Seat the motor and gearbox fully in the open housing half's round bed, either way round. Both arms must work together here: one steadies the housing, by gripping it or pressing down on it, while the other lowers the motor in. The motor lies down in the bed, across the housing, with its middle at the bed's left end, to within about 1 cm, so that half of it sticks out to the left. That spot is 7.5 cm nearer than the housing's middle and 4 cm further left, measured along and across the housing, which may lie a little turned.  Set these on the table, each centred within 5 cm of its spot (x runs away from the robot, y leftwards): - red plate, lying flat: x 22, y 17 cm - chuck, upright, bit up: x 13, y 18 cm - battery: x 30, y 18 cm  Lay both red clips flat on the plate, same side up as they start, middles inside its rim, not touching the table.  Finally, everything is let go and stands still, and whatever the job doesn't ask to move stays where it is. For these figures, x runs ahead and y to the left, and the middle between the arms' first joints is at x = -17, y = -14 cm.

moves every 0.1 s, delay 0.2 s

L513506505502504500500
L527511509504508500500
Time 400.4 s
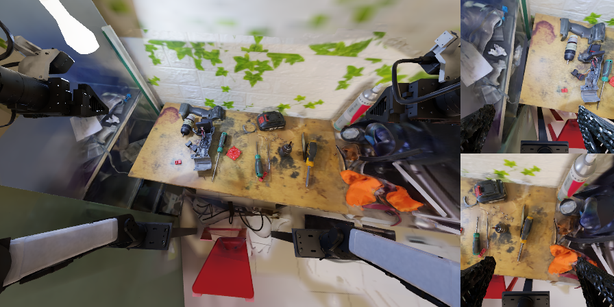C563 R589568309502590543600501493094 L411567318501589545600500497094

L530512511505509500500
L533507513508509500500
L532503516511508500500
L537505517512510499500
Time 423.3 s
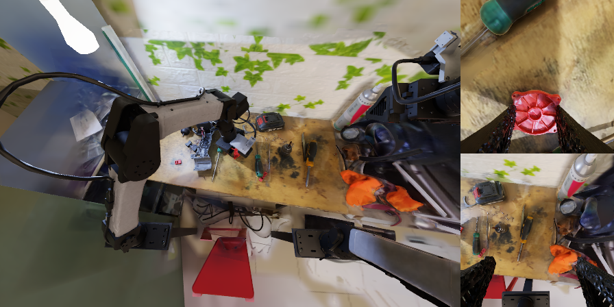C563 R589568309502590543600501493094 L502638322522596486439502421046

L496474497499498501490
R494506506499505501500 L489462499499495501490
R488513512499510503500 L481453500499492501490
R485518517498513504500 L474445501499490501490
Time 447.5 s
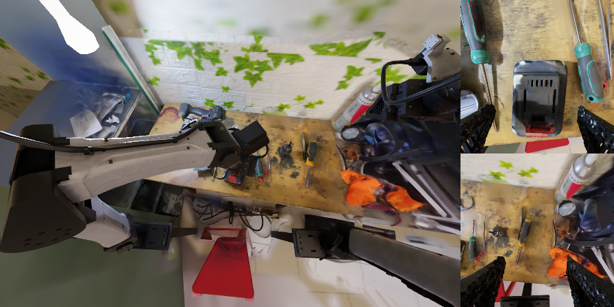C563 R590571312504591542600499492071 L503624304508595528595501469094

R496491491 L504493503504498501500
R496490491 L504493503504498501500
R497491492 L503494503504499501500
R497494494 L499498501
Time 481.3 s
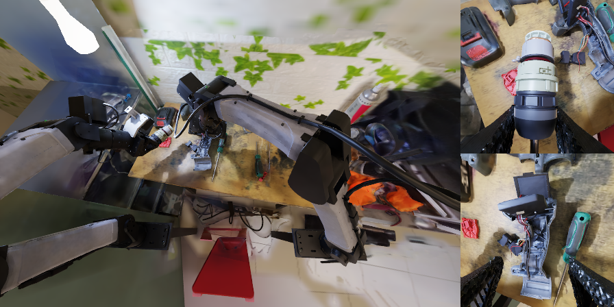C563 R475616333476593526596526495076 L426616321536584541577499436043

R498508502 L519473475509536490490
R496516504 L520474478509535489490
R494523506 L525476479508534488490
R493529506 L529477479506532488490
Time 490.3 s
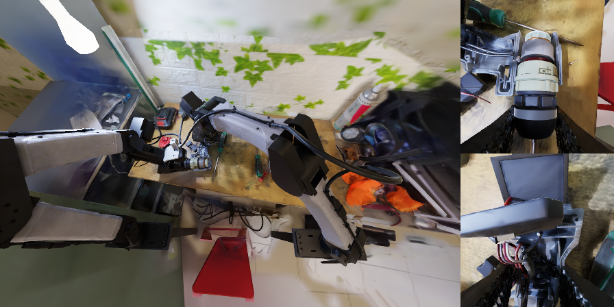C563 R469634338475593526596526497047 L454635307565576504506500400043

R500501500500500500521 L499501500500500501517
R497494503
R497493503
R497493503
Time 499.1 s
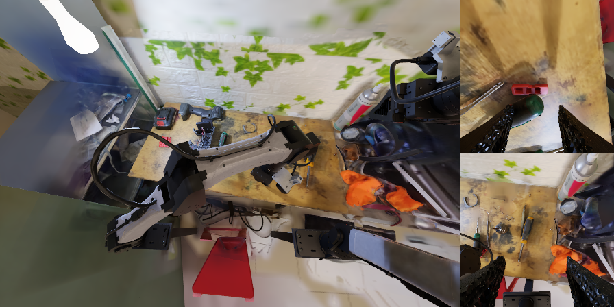C563 R589568310502590543600501492071 L525635296488599507436497423052

L508503503502499496500
L508501503502499496500
L508501502502499496500
L508501502502499496500
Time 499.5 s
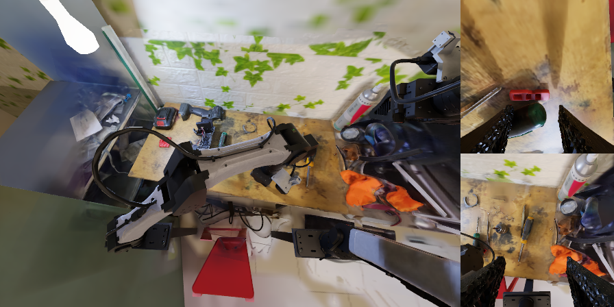C563 R589568310502590543600501492071 L525636296488599507436498423052

L506500502501499497500
L505498501501499497500
L503497501
L502498501
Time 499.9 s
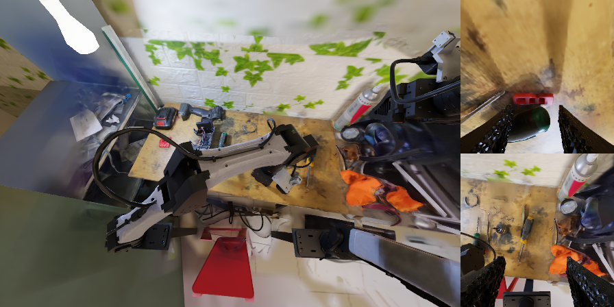C563 R589568310502590543600501492071 L527637297490599508436500423052

L501496500
L500495500
L500495500
L500496500
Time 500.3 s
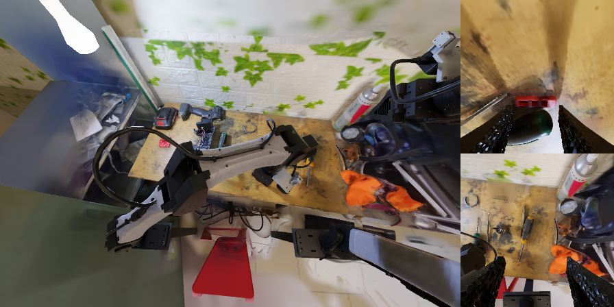C563 R589568310502590543600501492071 L527638297491599508437500423052

L500495500
L500495500
L500495500
L501494501
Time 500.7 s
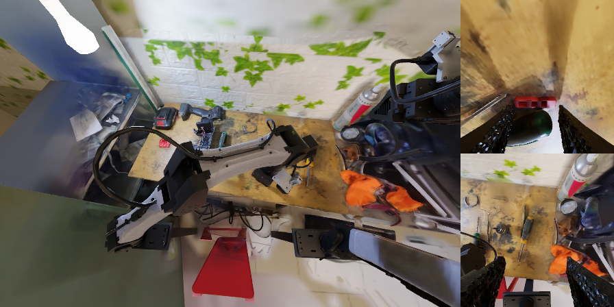C563 R589568310502590543600501492071 L527638297490599508437500422052

L501495501
L501496500
hold
hold
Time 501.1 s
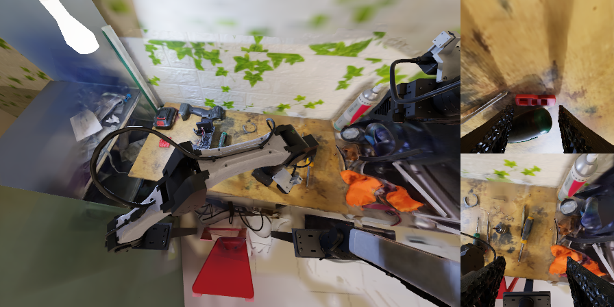C563 R589568310502590543600501492071 L527637297491599508437501422052

hold
L501501500
L502503499
L502505499
L502507499
L502507500
L501507500
L500507500
L500507499
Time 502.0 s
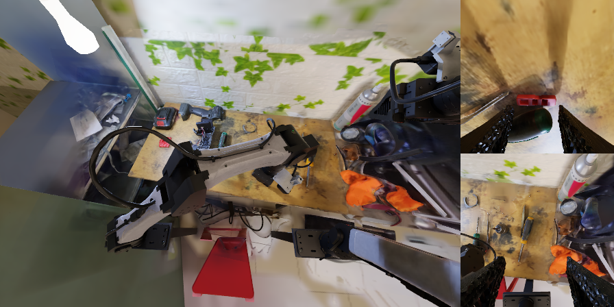C563 R589568310502590543600501492071 L527637297492599508437501422052

L500507499
L500506499
L500506499
L500505499
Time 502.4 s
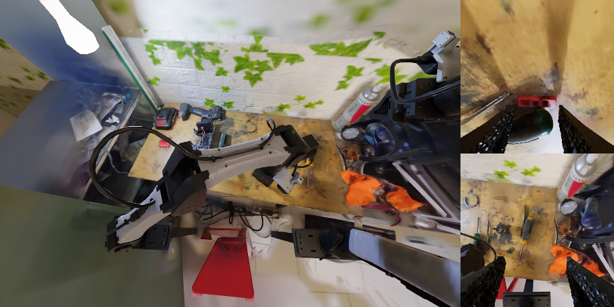C563 R589568310502590543600501492071 L527637297492599508437502422052

L499504500
L499504500
L499504500
L499503500
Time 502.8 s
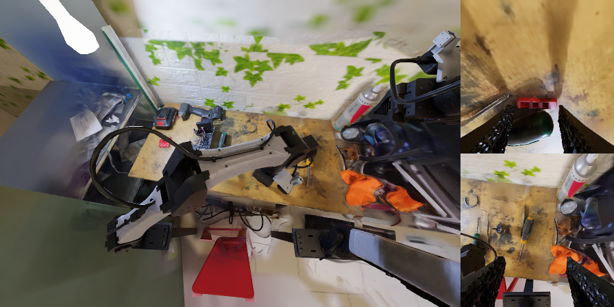C563 R589568310502590543600501492071 L528638296492599508437502422052

L499502500
L499502500
L499502500
L499502500
L499502500
L499502500
L499502500
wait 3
L501502499
L503501497
L503503497
L503504498
L503506499
L502507499
L502507500500500500460
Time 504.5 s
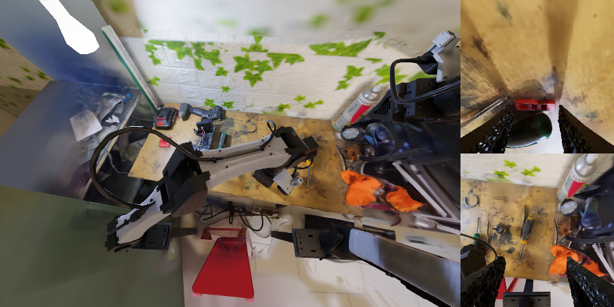C563 R589568310502590543600501492071 L528638296492599508437501423052

L502507500500500501460
L501507499500500501460
L501507499500500501460
L501507499500500501460
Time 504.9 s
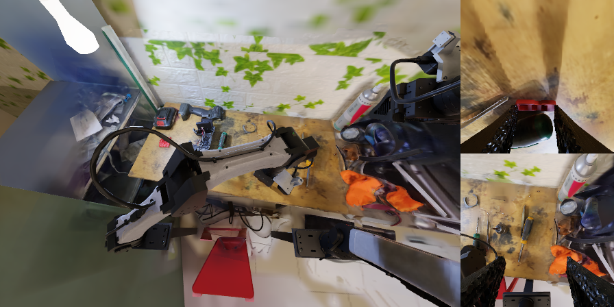C563 R589568310502590543600501492071 L528638296492599509437502423042

L503506496
L504504494
L505504493
L506503491
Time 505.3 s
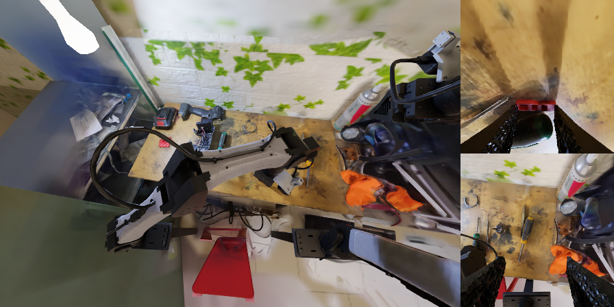C563 R589568310502590543600501492071 L528638296492599510437502423042

L506502490
L505502489
L502502491
L500502493497500501490
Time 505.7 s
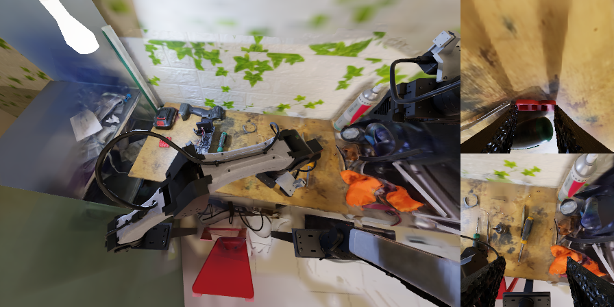C563 R589568310502590543600501492071 L530638295493599511437504423042

L499502494497500502490
L499502494497500502490
L499502494497500501490
L499502494
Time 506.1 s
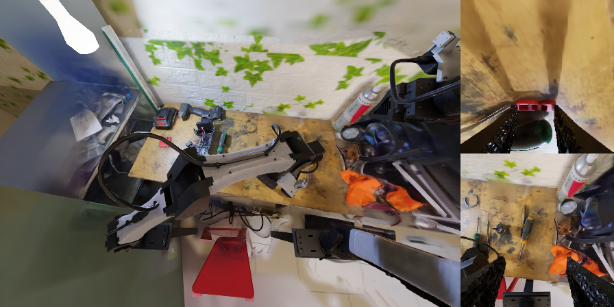C563 R589568310502590543600501492071 L530638294492599511437504423042

L499502494
L499502494
L499502495
L499502495
L499502495
L499502495
L499502495
L498502497
L498501499
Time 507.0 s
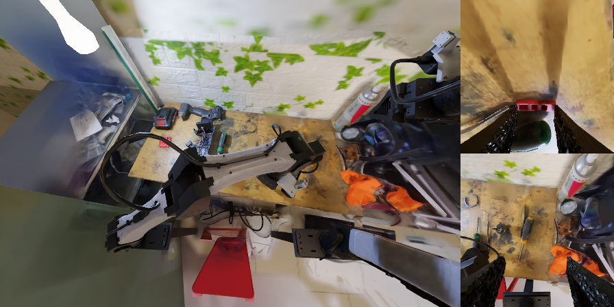C563 R589568310502590543600501492071 L531638293493599509437502423042

L498501500
L497501501
L497501501
L498501501
L498501501
L498501501
L498501501
L498501501
L498501501
L498501501501500501514
L498501501501500501509
L498501501501500501508
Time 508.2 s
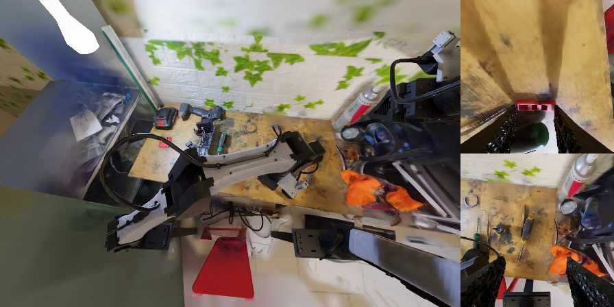C563 R589568310502590543600501492071 L531638293493599508437502423043

L500497503
L500497503
L500497503
L500497503
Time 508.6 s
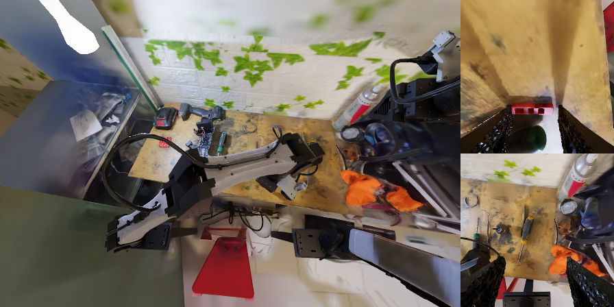C563 R589568310502590543600501492071 L530639292491599508437501423051

L501498502
L502499500
L502501501
L502502501
L502502501
L502502501
L502502501
L502502501
L502502501
L502502501
L502502501
L502502501
L502502500
L502502501
L502502501
L502502501
L502502501
L502504500
L502506500
L502506501499500500460
L502505501499500500460
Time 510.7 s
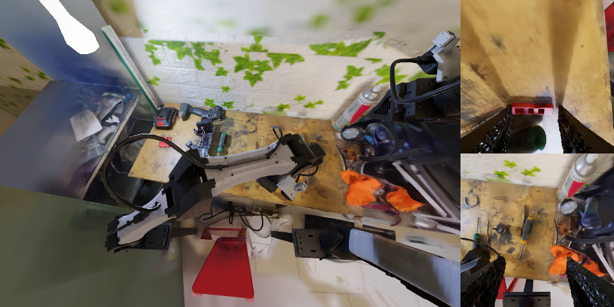C563 R589568310502590543600501492071 L530639292491599509437502423051

L502505501499500499460
L502505501499500499460
L502505500499500500460
L502490500499498499490
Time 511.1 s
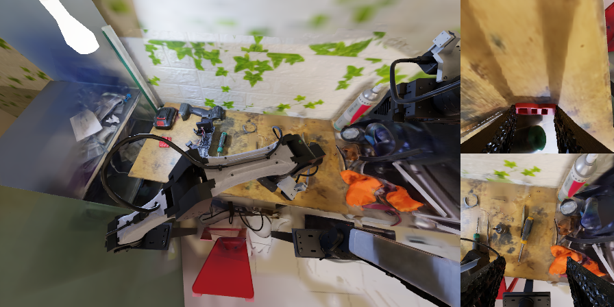C563 R589568310502590543600501492071 L530639292491599509437502423043

L502476501499497499490
L496463502499489499490
L491451504499482498490
L479451507498476498490
L472453510498474497490
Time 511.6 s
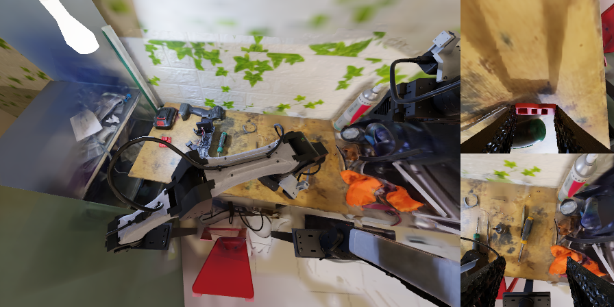C563 R589568310502590543600501492071 L530634292490599509442502419043

L464456516498472496490
L462451520500471493490
L464453522502471490490
L469460522504471488490
